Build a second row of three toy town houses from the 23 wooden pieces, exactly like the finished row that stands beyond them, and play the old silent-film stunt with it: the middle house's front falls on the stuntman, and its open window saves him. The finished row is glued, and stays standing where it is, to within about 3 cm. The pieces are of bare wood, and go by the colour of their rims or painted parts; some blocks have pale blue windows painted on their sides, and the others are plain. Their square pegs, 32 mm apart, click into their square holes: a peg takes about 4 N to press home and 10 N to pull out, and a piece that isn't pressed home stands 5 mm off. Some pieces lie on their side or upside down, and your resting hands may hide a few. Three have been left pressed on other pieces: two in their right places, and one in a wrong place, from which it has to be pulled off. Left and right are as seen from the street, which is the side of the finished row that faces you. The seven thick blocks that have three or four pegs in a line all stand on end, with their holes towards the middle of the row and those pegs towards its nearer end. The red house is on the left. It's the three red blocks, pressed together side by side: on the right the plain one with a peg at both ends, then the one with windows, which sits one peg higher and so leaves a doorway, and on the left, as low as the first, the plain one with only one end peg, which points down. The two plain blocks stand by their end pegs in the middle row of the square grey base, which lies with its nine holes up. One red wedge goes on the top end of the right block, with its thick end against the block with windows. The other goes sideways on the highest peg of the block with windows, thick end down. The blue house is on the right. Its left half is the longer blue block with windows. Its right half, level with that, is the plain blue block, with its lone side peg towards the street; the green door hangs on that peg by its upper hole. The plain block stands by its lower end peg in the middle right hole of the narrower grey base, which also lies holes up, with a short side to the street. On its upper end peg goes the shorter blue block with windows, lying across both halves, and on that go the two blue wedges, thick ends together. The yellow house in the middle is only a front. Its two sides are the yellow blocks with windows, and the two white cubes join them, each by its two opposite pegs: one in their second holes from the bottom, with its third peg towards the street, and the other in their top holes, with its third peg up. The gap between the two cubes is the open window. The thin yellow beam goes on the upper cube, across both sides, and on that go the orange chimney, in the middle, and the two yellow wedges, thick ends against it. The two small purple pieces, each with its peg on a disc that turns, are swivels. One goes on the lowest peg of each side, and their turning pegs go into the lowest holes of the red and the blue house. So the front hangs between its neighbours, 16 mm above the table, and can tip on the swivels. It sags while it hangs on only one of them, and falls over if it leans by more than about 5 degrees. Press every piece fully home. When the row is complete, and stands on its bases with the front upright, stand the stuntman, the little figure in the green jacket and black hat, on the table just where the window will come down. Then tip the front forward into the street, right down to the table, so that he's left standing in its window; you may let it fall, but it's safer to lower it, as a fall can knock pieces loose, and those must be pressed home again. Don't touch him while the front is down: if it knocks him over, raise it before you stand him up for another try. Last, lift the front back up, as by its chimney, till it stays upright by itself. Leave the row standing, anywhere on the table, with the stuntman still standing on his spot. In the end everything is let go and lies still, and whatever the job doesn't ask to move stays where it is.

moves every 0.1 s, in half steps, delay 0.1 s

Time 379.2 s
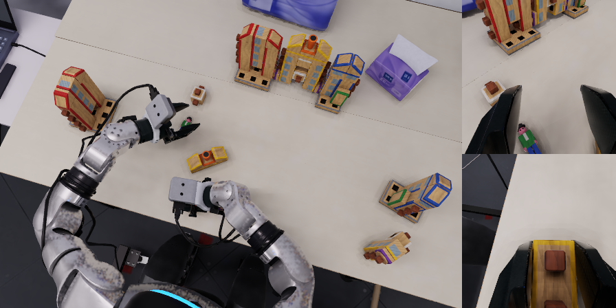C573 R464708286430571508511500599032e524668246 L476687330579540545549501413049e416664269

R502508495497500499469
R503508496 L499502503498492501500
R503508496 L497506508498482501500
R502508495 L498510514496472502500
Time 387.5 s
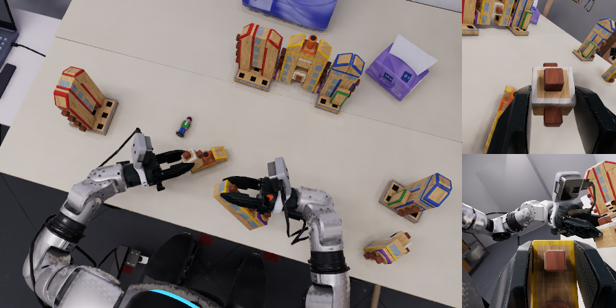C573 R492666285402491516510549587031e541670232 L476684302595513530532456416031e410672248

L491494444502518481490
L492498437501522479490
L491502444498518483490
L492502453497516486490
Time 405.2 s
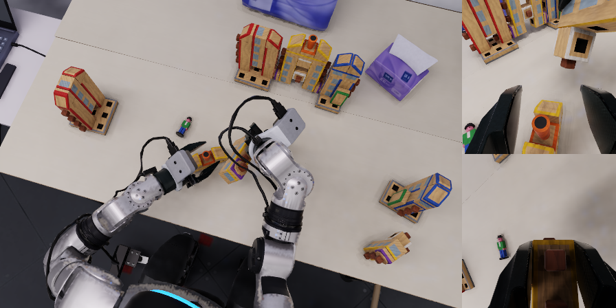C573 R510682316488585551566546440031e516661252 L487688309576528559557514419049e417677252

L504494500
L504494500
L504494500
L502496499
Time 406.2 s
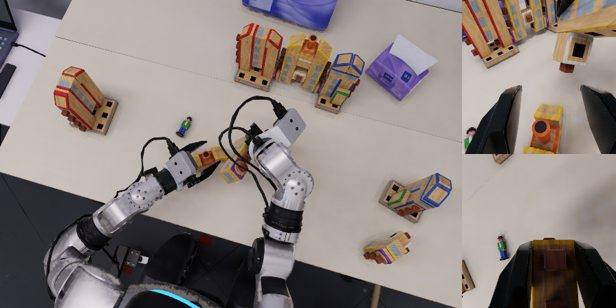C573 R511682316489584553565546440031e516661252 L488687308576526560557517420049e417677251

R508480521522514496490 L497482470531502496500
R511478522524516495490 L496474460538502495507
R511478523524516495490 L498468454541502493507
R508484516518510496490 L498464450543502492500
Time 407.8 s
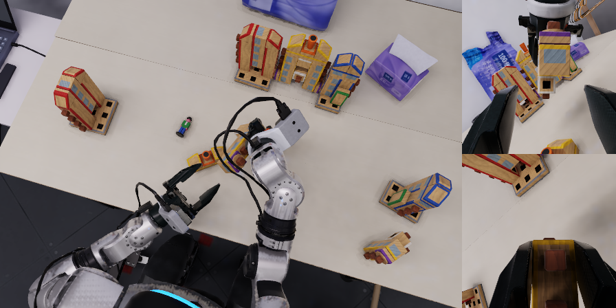C573 R513677321498573568560555442031e514665250 L487674293578482561559554440055e413677238

L504506498
L501508497
L501506497
L501506497
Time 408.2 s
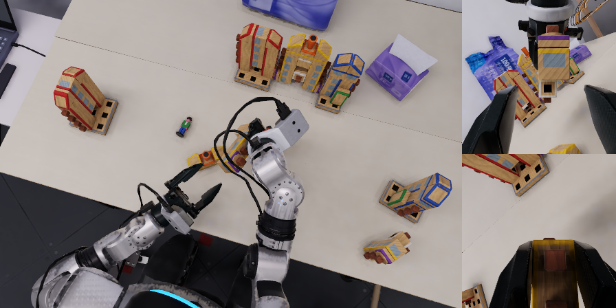C573 R513678321498573568560555442031e514665250 L488674293578480560559555441055e414678238

L501506497
L500506500
L500506500
L500504500
hold
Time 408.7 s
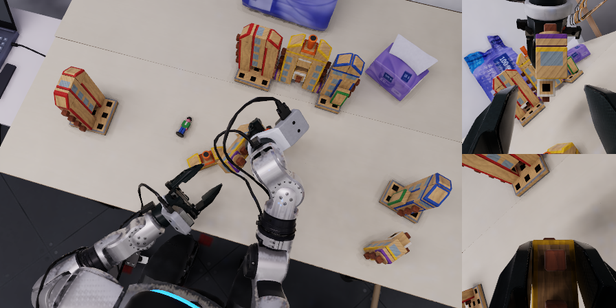C573 R513678321498573568560555442031e514665250 L488675293578481560559555441055e414678239

hold
L521496516
L544490532500498500500
L560490542
L560496544499498503500
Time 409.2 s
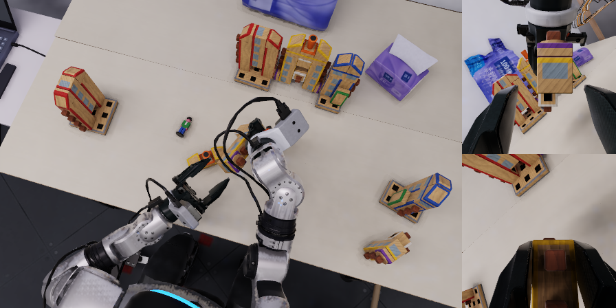C573 R513678321498573568560555442031e514665250 L493672296577479560560555442055e418681242

L547500537
L536502529
L520502517500498504460
L511500508499500503460
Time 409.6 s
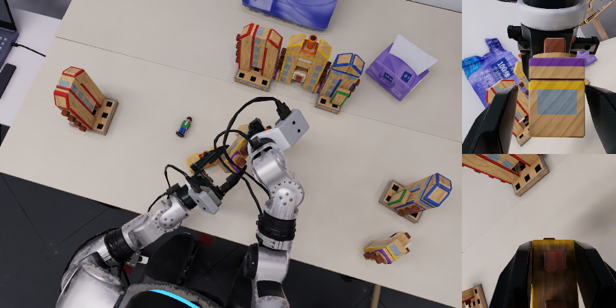C573 R513678321498573568560555442031e514665250 L501672302577480561560555442048e425684248

L504500503501500502460
L504498500501502502469
L504498500501502502469
L503498501501502502469
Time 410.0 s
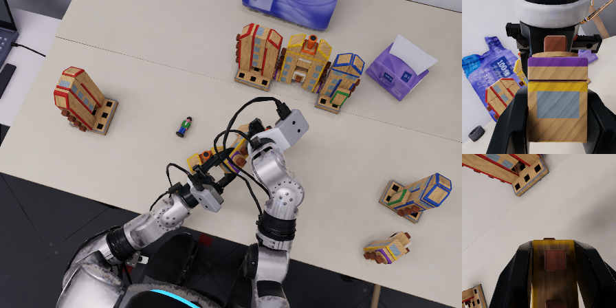C573 R513678321498573568560555442031e514665250 L502672303576481562560555442031e426684249

R500500500500500500519
R500500500500500500519
R500500500500500500515
L500492500
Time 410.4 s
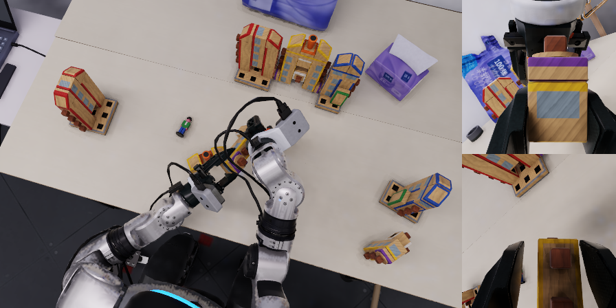C573 R513678321499573568560555442047e514665250 L502673303577483561559556441031e426684249

L500492500
L500494500
L499496498
R500490491 L499496498
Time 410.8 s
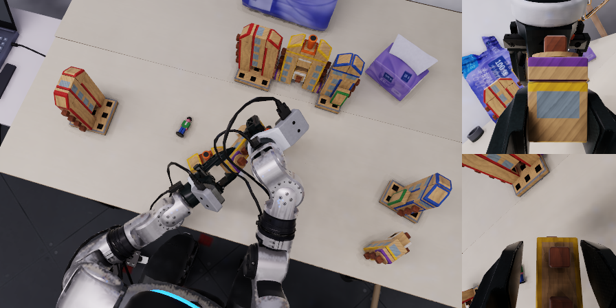C573 R513678321498573568560555442048e514665250 L502672303577482561559556442031e426684249

R500480482
R502460463
R499452453504500503500
R500462464
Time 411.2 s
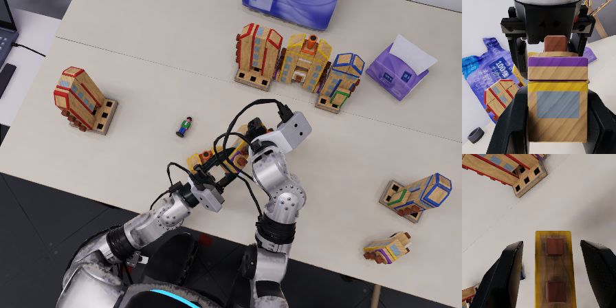C573 R513673317500573568560555442048e515665250 L502672303577481561559556442031e426684249

R498476477e582496486
R508492471498500492500
R520500463499504485500
R551504464503510479507
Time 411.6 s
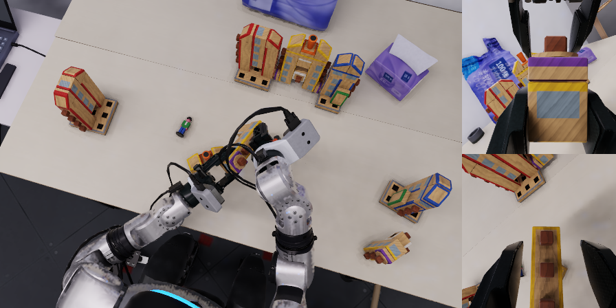C573 R518668312506571571561553442048e527665247 L502672303577481561559556442031e426684249

R557512466503510479507
R560510473504510480500
R570506475506512477500
R579506475507514474500
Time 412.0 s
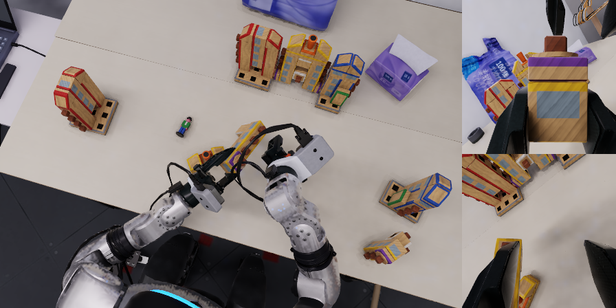C573 R527670306518568571566545440054e537665240 L502672303577481561559556442031e426684249

R577504476507514474500
R575502472508514476500
R579504466510516475500
R576502465510516475500
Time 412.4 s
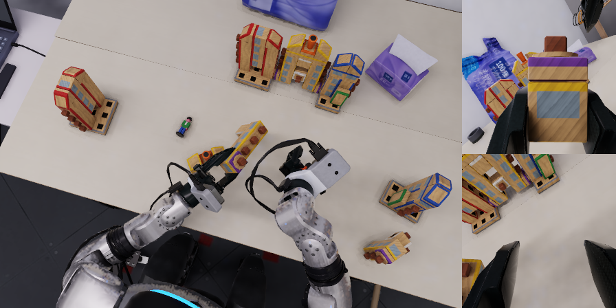C573 R539672301533562571569536437054e542668233 L502672303577481561559556442031e426684249

R573500458509516473500
R571498450509516473500
R567498450510516475500e509520440
R558496445512516474500e504522436
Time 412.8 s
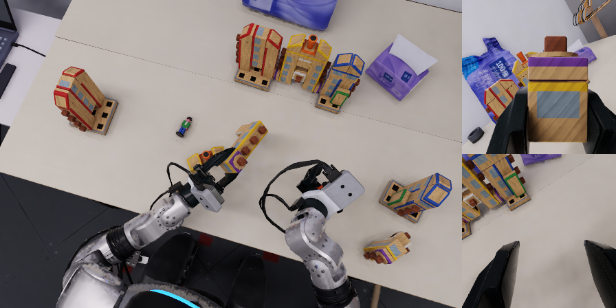C573 R550675293547554570569527433054e545670223 L502672303577481561559556442031e426684249

R558496436513516471500
R553494436510516471500
R545490433513516471500
R538492428512516470500
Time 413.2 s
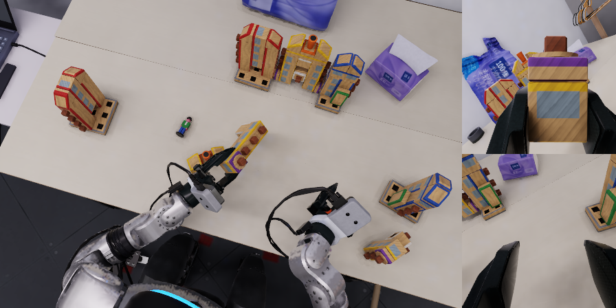C573 R557677283558543569569519430054e545673210 L502672303577481561559556442031e426684249

R536492427512516470500
R531488427514516469500
R529488423514518469500
R524488426512516470500
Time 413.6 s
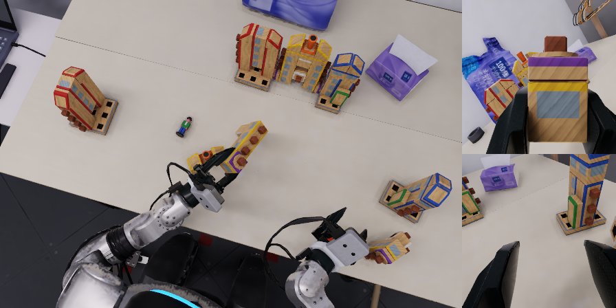C573 R560679270569531566566512426054e543674196 L502672303577481561559556442031e426684249

R522488431512514470500
R521490438508512471500
R520490446507512474500
R517492454506510477500
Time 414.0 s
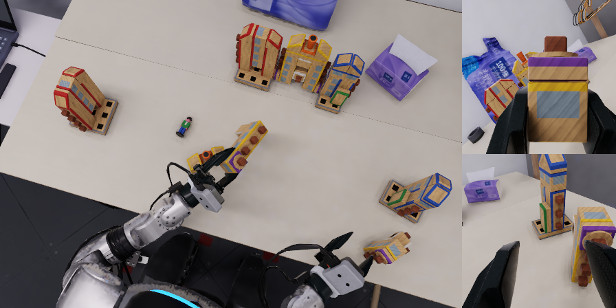C573 R563679258577518562562506422054e537673184 L502672303577481561559556442031e426684249

R516494463505508482500
R517498472503508483500
R519500475502508486500
R519504475500508487500
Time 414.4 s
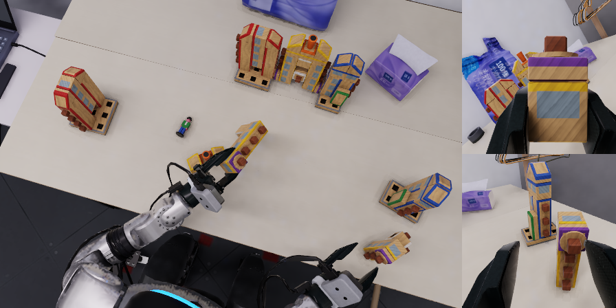C573 R564679253580509560560504420054e534672179 L502672303577481561559556442031e426684249

R518504478499506489500
R518504478499506489500
R518504478499506489500
R518502478499506489500
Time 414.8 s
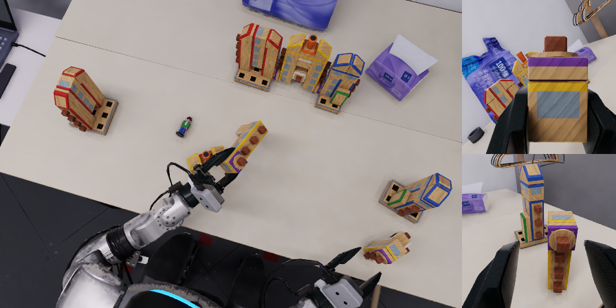C573 R566680251581505558558502419054e533672178 L502672303577481561559556442031e426684249

R514500482500506491500
R511498486499504494500
R508498489497504495500
R508498489497504495500
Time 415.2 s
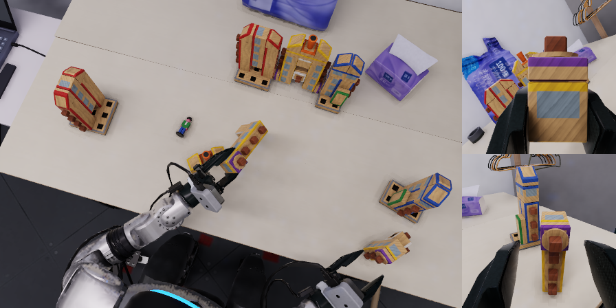C573 R567681250582502557557501418054e532672177 L502672303577481561559556442031e426684249

R507498488496504495500
R507500488496504497500
R506498490
R505498496
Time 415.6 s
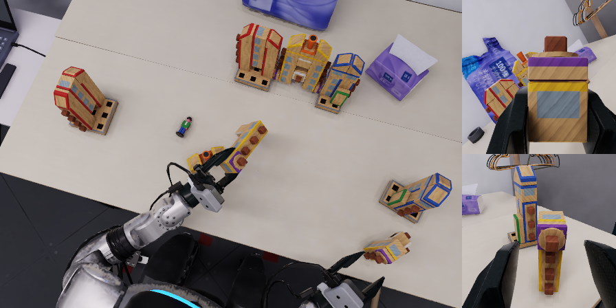C573 R568681249582502557557500418054e532672177 L502672303577481561559556442031e426684249

hold
hold
hold
R516508510
R533516522
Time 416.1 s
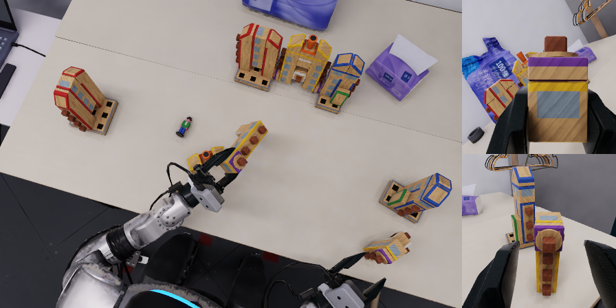C573 R568680249583501556556499417054e533672177 L502672303577481561559556442031e426684249

R552528533501502502500
R556536533
R541528520
R537526516
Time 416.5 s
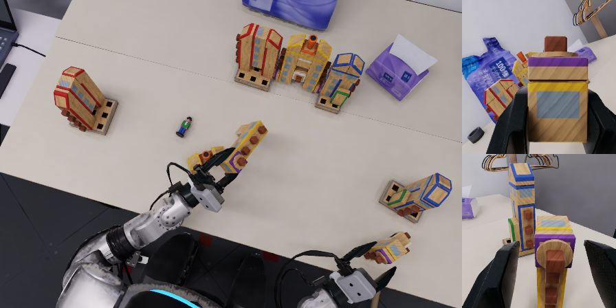C573 R576684255583500556556500417054e535674183 L502672303577481561559556442031e426684249

R534522519
R528518515
R522516509
R522514509
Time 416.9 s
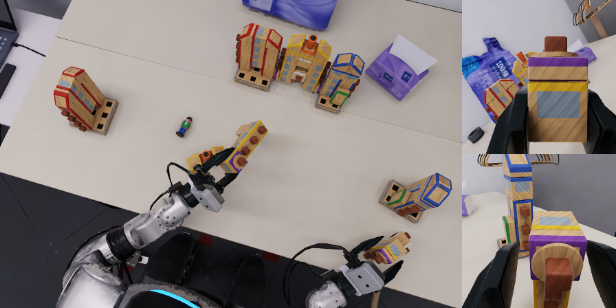C573 R580687257583501556556499417054e536676186 L502672303577481561559556442031e426684249

R518510509503502501460
R511506504501502502460
R505502502501502502460
R504500503501500502469
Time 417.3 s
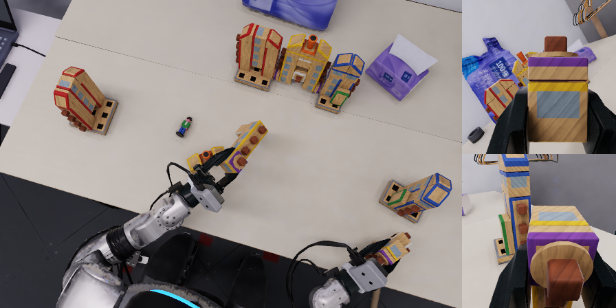C573 R583688258583501555555500417031e536677188 L502672303577481561559556442031e426684249

R504500503501500502469
R504500503501500502469
R503492501
R501484502
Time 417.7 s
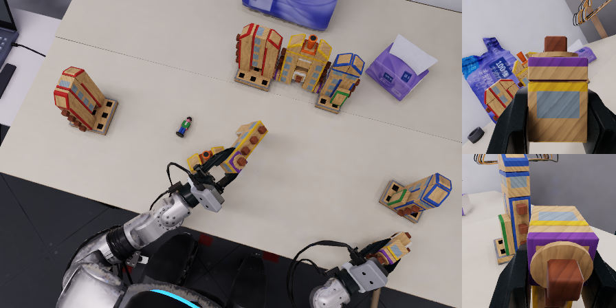C573 R583688258583501555555500417031e536677188 L502672303577481561559556442031e426684249

R500470500
R500460500
R500472500
R498486501
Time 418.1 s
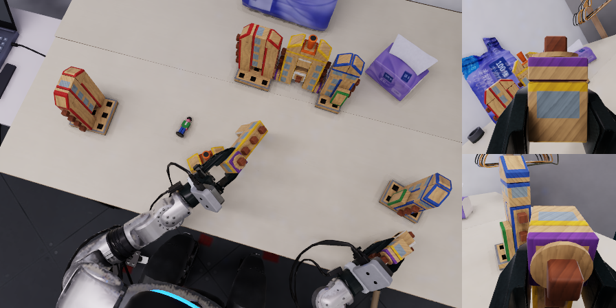C573 R583684259583502556556500417031e538675187 L502672303577481561559556442031e426684249

R500496500
R502494499
R502496499
R500496500
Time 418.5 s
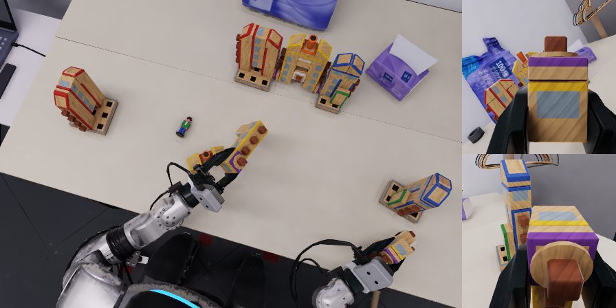C573 R583684259583502555555500417031e538675187 L502672303577481561559556442031e426684249

R500496500
hold
L498496510498496496490e505502502
L493486532495486489490e516504510
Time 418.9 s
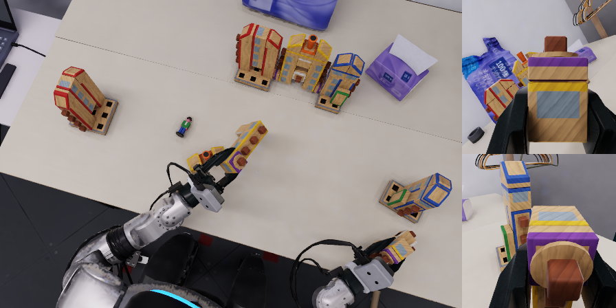C573 R583683259583502555555500417031e538675187 L502672303577481561560555442031e427684250

L487470564489474478490e533506522
L480462595481462469490e550506534
L473462613470454461490e565502542
L471468619459450458490e579496548
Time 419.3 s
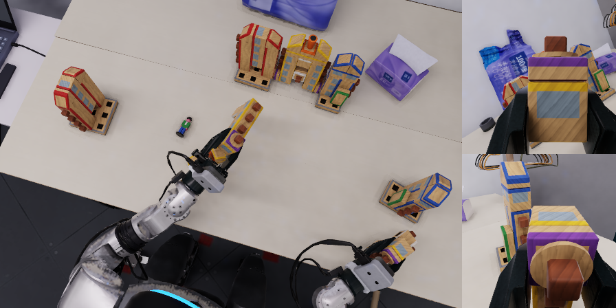C573 R583683259583502555555500417031e538675187 L500665315562475574576542450031e433685254

L480480610448452457490e589488550
L500492591440460458490e598476550
L529502564432472462490e603464547
L561508530428488471490e604450540
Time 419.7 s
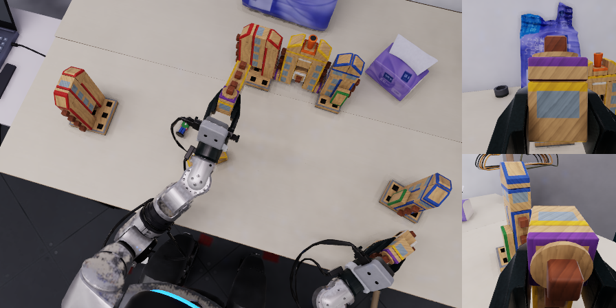C573 R583683259583502555555500417031e538675187 L498659333532486594595504468031e450682262

L592506493429506483490e604440531
L615498457437522493490e598432519
L627486427446534504490e591428509
L626474403460544513490e580428501
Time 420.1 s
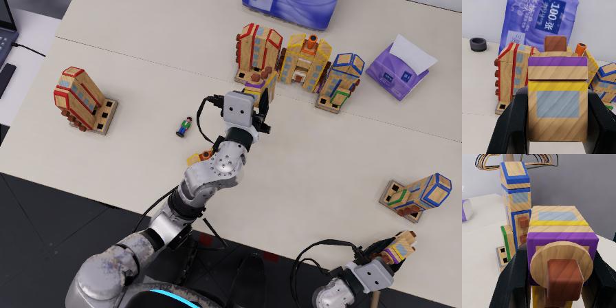C573 R583683259583502555555500417031e538675187 L513657331534520592593479470031e468672268

L615466390473548518490e569430491
L598464387486548520490e557438485
L579464397494544521490e546446484
L557470416500538518490e533458486
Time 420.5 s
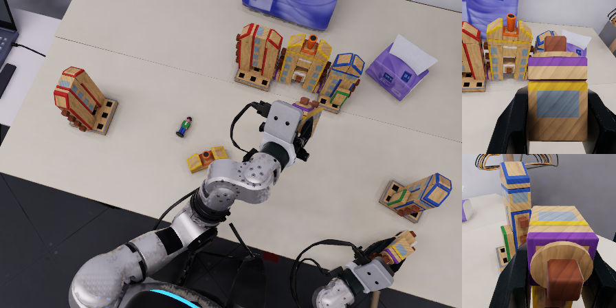C573 R583683259583502555555500417031e538675187 L532650313553537576585479451031e480661266

L537480444502526513490e520472490
L521490470504514507490e509486496
L514494482504508503490
L511494486504506503490
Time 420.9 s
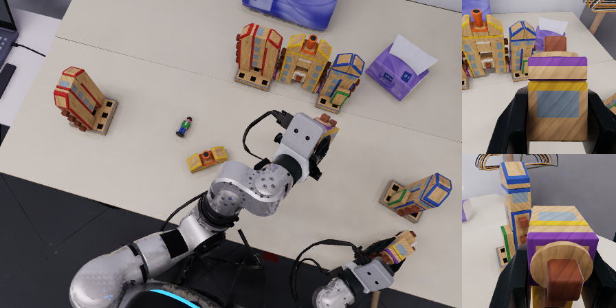C573 R583683259583502555555500417031e538675187 L537647306560541569579483441031e484657265

L512494488504506503490
L510494488504506503490
L512492488503506501490
L508492489503506501490
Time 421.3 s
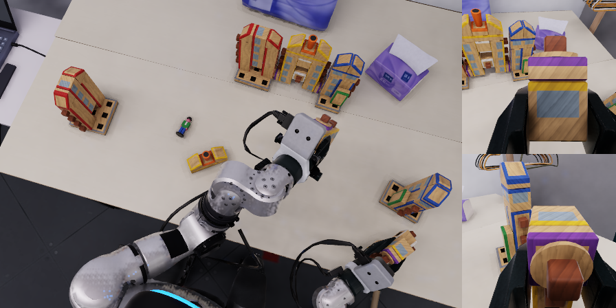C573 R583683259583502555555500417031e538675187 L537647305560542568579484441031e484656265

L506496495
L503498496
hold
hold
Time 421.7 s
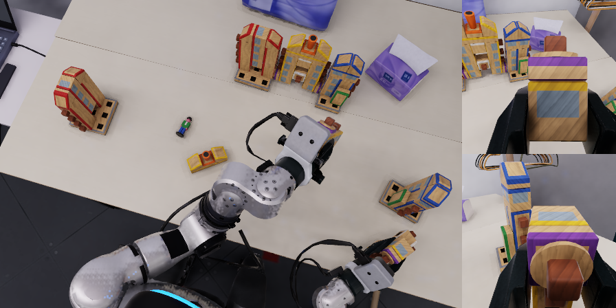C573 R583683259583502555555500417031e538674187 L539647304561541567578484439031e484656265

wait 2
R491482504502498495490
R480466510505494491490
R457460521508490485490
R438468528508488480490
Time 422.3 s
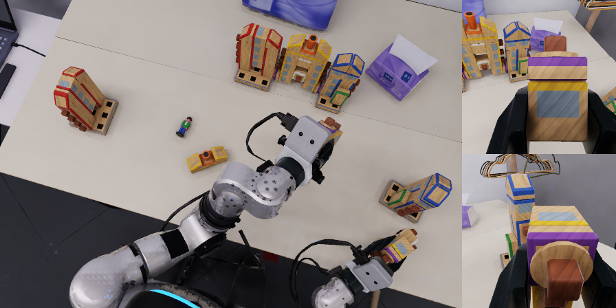C573 R581679260582497557557500418031e539674187 L539647304561541567578485439031e484656265

R434476530506488481490
R431476532506488481490
R428476535509488482490
R422478536508488480490
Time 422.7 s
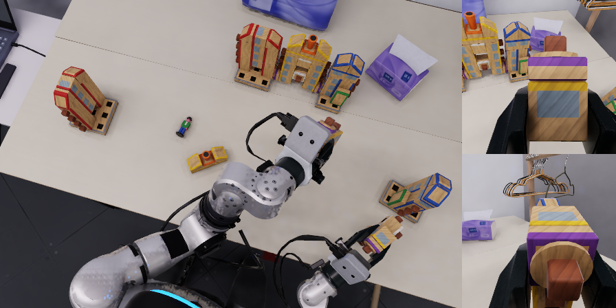C573 R570673265577484562562498422031e537677190 L539647304561541567578485439031e484656265

R445488525505490487490
R445488525505490487490
R438484528506490484490
R424480535506488481490
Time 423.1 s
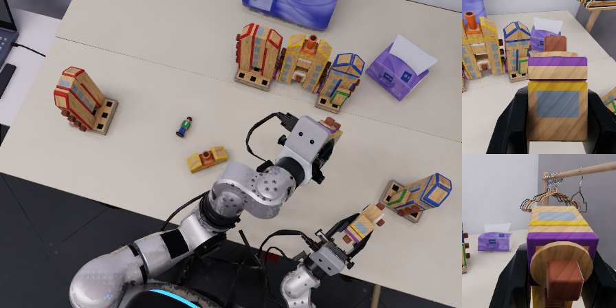C573 R560669270571473565566495425031e535680194 L539647304561541567578485439031e484656265

R447492524503492488490e480518519
R445492525503490488490e478518519
R436488529504488485490
R422480536506486479490
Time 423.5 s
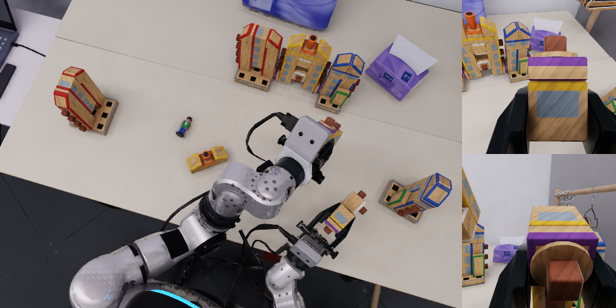C573 R550665275565463567569493428031e533683198 L539647304561541567578485439031e484656265

R442490526502490486490
R443490525502490486490
R441488529505490487490
R435484532506488486490
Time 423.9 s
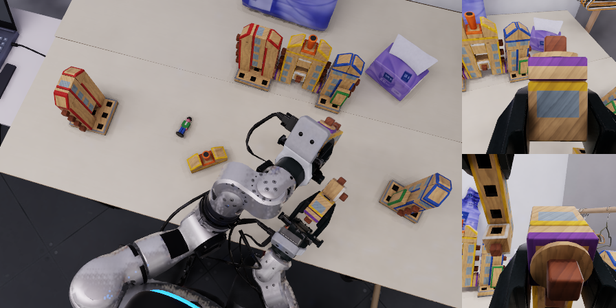C573 R540661280556454569573488433031e531684203 L539647304561541567578485439031e484656265

R444490527505490487490
R463498516500494491490
R466484530504492489490
R464468549506488486490
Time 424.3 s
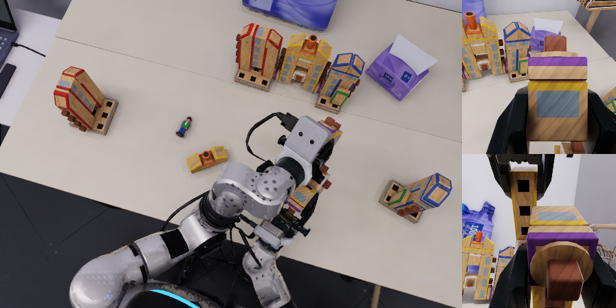C573 R533658284549447569575484435031e529685209 L539647304561541567578485439031e484656265

R469476542504490489490
R481498520497494495490
R489508505
R490504503
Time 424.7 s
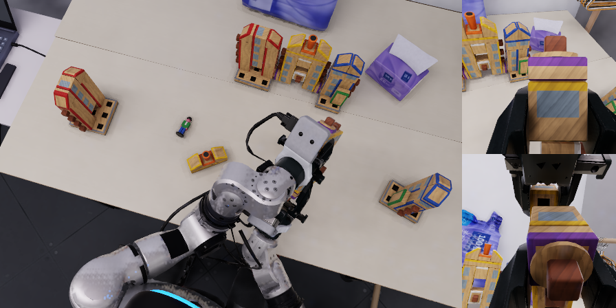C573 R530654289543442570576481438031e530684214 L539647304561541567578485439031e484656265

R490504503
R490504503
R493502504
R496500502
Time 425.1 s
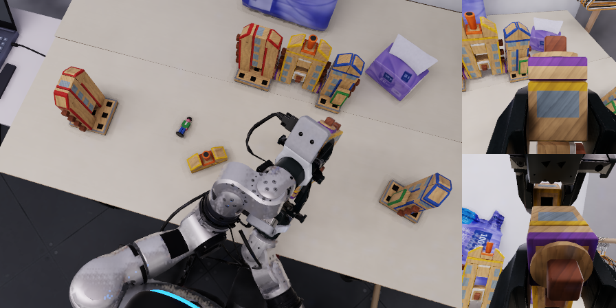C573 R529655289542443570576480438031e530684214 L539647304561541567578485439031e484656265

hold
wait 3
R498498501506498504490
R496496500510494506490
R496496500511494508490
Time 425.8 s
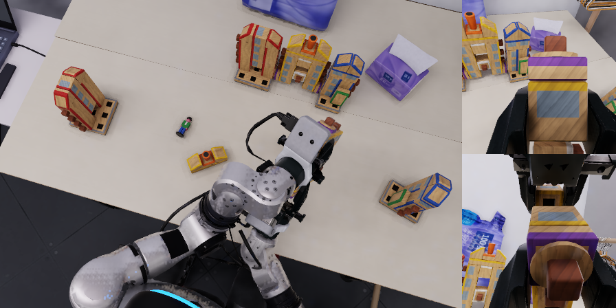C573 R528655290542442570577482439031e529684215 L539647304561541567578485439031e484656265

R497498499508496507490
R500500500505498506490
hold
R503504501
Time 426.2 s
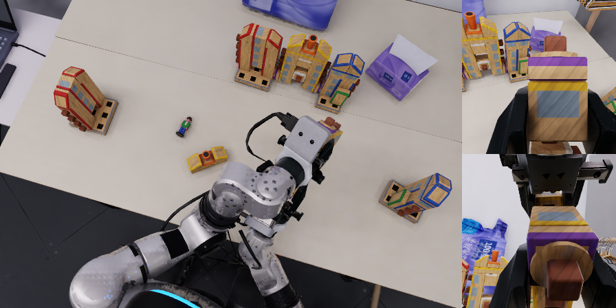C573 R527654289542440568579487440031e529685216 L539647304561541567578485439031e484656265

R503504501
hold
hold
hold
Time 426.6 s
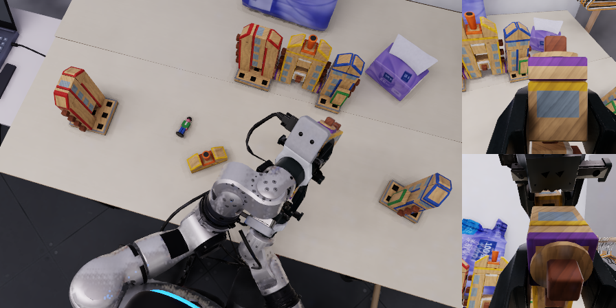C573 R527654289542440568579488440031e529685216 L539647304561541567578485439031e484656265

R501500502
R502498504
R504496503
R504496505
R504494505
R505494506
